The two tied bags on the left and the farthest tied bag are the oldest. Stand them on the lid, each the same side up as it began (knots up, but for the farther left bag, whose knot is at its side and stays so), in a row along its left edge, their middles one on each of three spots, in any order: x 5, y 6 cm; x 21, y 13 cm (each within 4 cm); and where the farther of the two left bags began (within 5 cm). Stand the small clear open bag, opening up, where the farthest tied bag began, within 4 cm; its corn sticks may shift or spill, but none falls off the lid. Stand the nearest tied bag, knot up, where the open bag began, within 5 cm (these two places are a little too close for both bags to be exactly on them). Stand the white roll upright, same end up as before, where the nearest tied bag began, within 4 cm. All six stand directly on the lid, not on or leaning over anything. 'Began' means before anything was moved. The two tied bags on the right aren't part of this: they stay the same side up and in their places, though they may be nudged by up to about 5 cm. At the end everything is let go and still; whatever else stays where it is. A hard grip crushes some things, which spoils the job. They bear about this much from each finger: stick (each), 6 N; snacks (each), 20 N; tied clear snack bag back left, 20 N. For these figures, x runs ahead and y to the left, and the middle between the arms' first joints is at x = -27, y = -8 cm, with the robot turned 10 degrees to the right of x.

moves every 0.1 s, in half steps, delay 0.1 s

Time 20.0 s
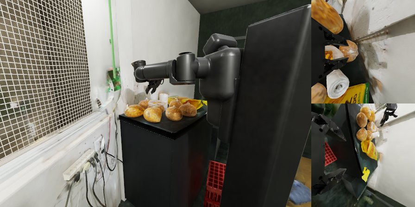C515 R682547520452557567581499558103e692559419 L483562577465571561587500550047e479510458

L502504500
L500504500
L500504500
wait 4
L497508506e502504502
L489528525e514508516
L478550543500500498500e528512530
L471566551e539516539
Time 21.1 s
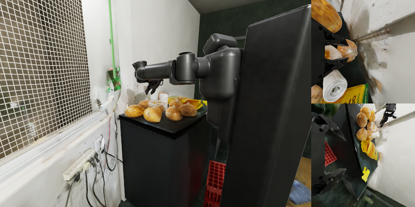C515 R682547520452557567581499558103e692559419 L482564580465571561587500550047e480511459

L470568546e545518542
L475558537e542516536
L483538522e527510524
L493516507e511504510
L500504500
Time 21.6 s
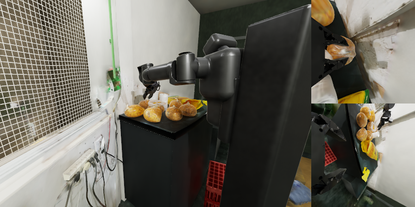C515 R682547520452557567581499558103e692559419 L475578590465571561586499550047e490514468

hold
hold
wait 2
L498500500500500502464
L498500500500500502464
L500500500500500500472
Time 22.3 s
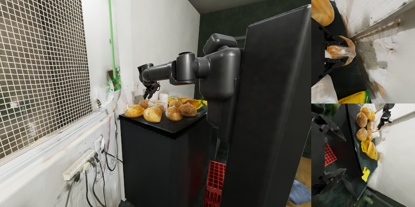C515 R682547520452557567581499558103e692559419 L475579590465571561586500550031e490514468

L500500500500502500489
L500500500500502500490
L500500500500500500490
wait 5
L499496506e505498505
L495486520e522490519
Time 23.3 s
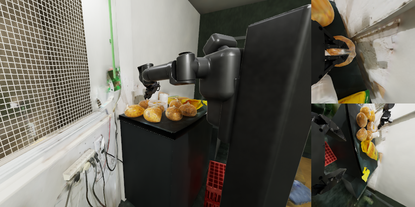C515 R682547520452557567581499558103e692559419 L475579590465571561587500550021e490514468

L493470535e540478534
L492452545e555470544
L494440546e559464542
L497444536e554468535
L499458522e537478523
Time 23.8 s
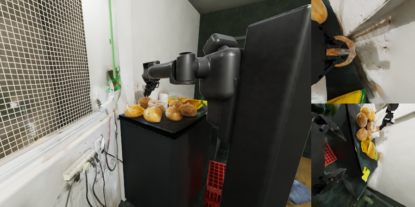C515 R682547520452557567581499558103e692559419 L474571598465571561587500550021e500509476

L499476510e517490510
L499490504
L500494502
hold
hold
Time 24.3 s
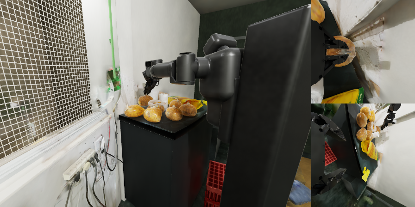C515 R682547520452557567581499558103e692559419 L473568600465571561587500550021e504507478

hold
Le500500500
L498494500502502498490e492498497
L498490498503506496490e479496489
L495484495503508494490e470494484
L493474493505510493490e461490477
L495464489507512491490e448490467
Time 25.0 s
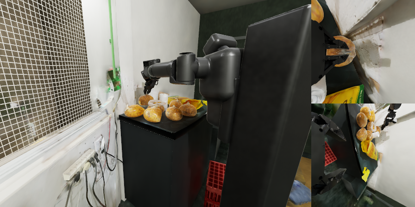C515 R682547520452557567581499558103e692559419 L474566599470571564589496545021e499506476

L494458483507514491490e441488458
L495448477510516489490e436486449
L496438467511520489490e430486438
L498430457513520490490e427486428
L499422445515520490490e428486420
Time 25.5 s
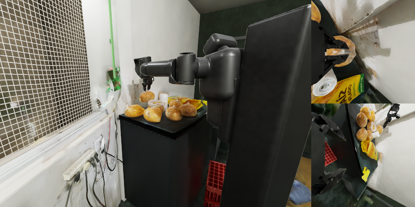C515 R682547520452557567581499558103e692559419 L475554593488568572594485530021e485503464

L507418434515524492490e431486412
L508412422515524494490e438486403
L514410409515524496490e443486396
L522410396516526498490e449488386
L528416383516526500490e457490379
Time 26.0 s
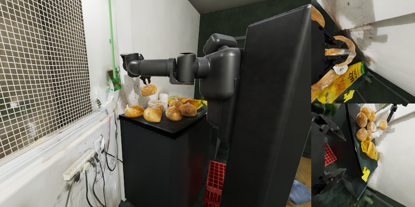C515 R682547520452557567581499558103e692559419 L481535575509559580597477506021e469500441

L533424373514526504490e468492377
L540434364511526506490e478494374
L547446359511526510490e489498373
L554464354509524511490e499502371
L558480352504522513490e509504374
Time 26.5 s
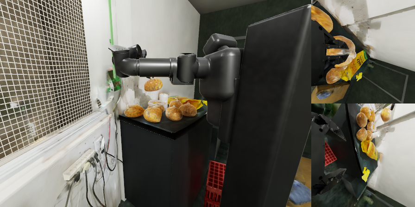C515 R682547520452557567581499558103e692559419 L493520541528552581596482479021e463499411

L562494355502520512490e518508379
L563506361502520514490e528508383
L564530365496518516490e535508390
L561544373492516515490e540510398
L560548381492514513490e545512407
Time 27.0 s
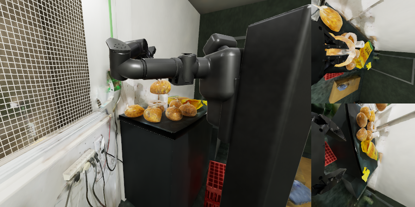C515 R682547520452557567581499558103e692559419 L510522506536556574592493461021e469501382

L555552392492512513490e548514414
L551554404492510513490e548514426
L546554415490508513490e547512438
L540550427490506511490e543510447
L534544440493504509490e538510457
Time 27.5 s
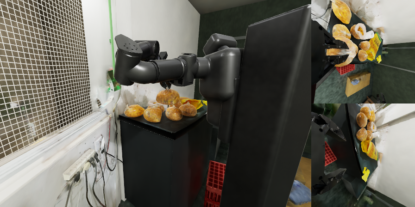C515 R682547520452557567581499558103e692559419 L523535482537565566588498452021e479503365

L527536451493504505490e533510464
L519526466496502503490e524506475
L506514483497500504490e514502488
L503504492e504500497
hold
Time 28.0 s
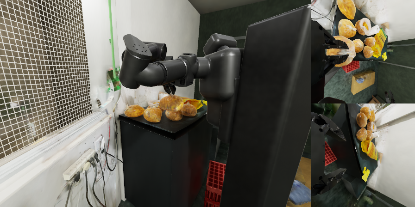C515 R682547520452557567581499558103e692559419 L530543471536571561586500449021e485505357

hold
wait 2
L497502504e498500502
L492512515e495498505
L486524526500498498490e489496511
L486540532501498496490e486494514
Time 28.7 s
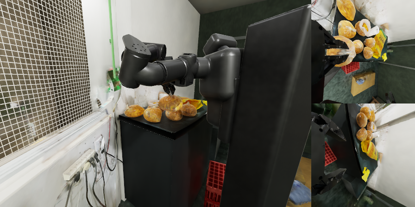C515 R682547520452557567581499558103e692559419 L528544474535570562587501450021e485505358

L485556534e484494516
L490572529497498496490e481492520
L497584520495498495490e481494522
L505592509494500497490e483496520
L512594498494502497490e485496518
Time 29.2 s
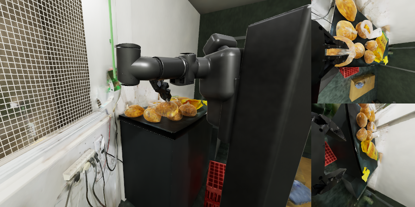C515 R682547520452557567581499558103e692559419 L523559483533569564588503452021e481503362

L520590488494504497490e488496517
L525580481495504495490e490498513
L525562479495504495490e492500511
L517538482494504497490e495500507
L509516491e497500504
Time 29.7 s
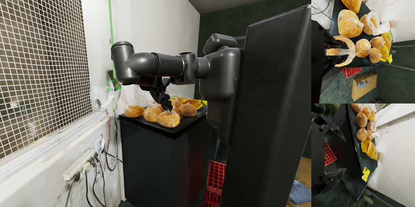C515 R682547520452557567581499558103e692559419 L527577481535570562586501450021e478503365

L504506497
L502502498
hold
hold
L502500500500500500526
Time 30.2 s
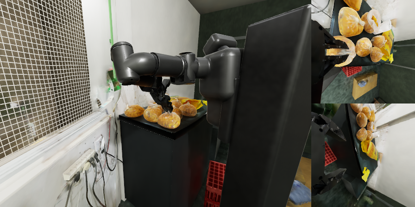C515 R682547520452557567581499558103e692559419 L527578480536571561586500449021e478503366

L502500500500500500526
L502488498500500500520
L500476498500500500508
L498468502
L496478503
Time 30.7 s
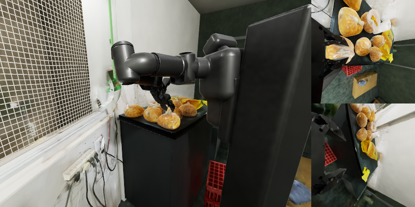C515 R682547520452557567581499558103e692559419 L528575479536571560586499449045e478503365

L497480504502500500488
L498478502500500500488
L498484502500500502491
L498492502
hold
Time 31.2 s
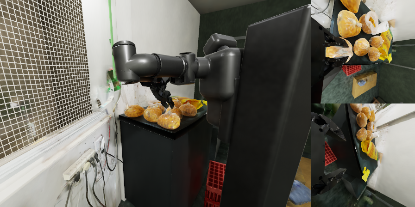C515 R682547520452557567581499558103e692559419 L528571480536571560586500449035e479503364

hold
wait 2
L495498507502498500500e498500502
L486494526504494499500e490500515
L477492551507488495500e475502533
L466488576509482493500e463502554
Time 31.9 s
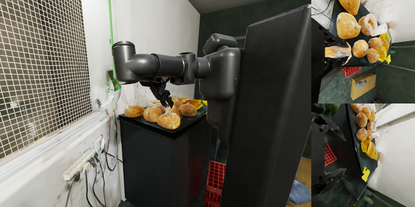C515 R682547520452557567581499558103e692559419 L526570482535570562587500451035e478503365

L455486597509476493500e456502571
L444484616509472491500e452504588
L438484631509468491500e452506603
L431488638507460491500e458508616
L433492642504456488500e465512625
